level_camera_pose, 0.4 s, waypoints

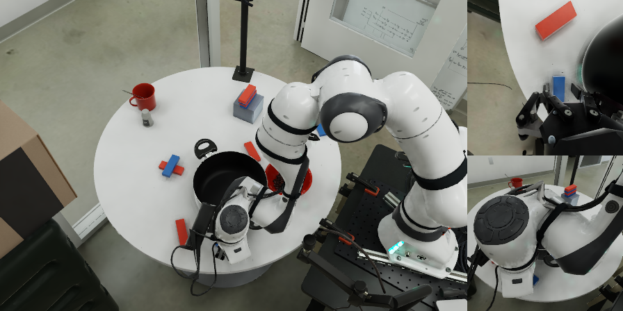R -14 1226 507, -7 97 22, 35 -18 92, 59. Camera 1243, 1 82 57, 100 -1 0
R496806377493597522535482592059

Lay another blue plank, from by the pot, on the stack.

R498805374492598517533487593058
